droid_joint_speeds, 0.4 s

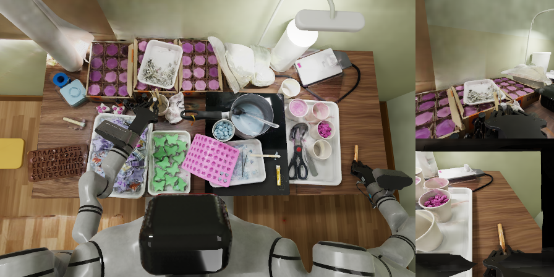R joints -13 87 -66 -29 -73 -50 81, 194 -646 18, 63 -16 -76, -15 -98 9, 12. L joints 15 -126 103 71 54 29 -57, 404 128 84, 87 -41 -28, -43 -90 2, 12. Camera 147 -2 896, 16 -7 -98, 0 -100 7

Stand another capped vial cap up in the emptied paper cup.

[-0.30, -0.06, -0.14, -0.64, -0.13, 0.04, 0.50, 1.00, 0.00, 0.00, 0.01, 0.00, 0.00, -0.01, 0.00, 0.59]
